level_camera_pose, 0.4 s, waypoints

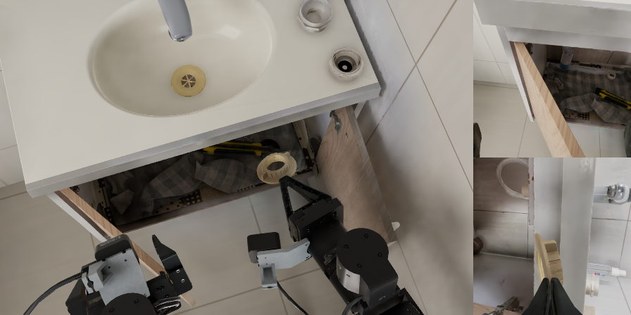R 72 795 219, -48 29 83, -15 -96 25, 2. L -153 786 114, -35 53 77, 91 -2 42, 98. Camera 1245, 0 95 31, 100 0 0
R518699305452529583485404525002 L462696279465553577591498542098

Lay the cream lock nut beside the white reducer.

R521677314469530590490405528000 L462697279
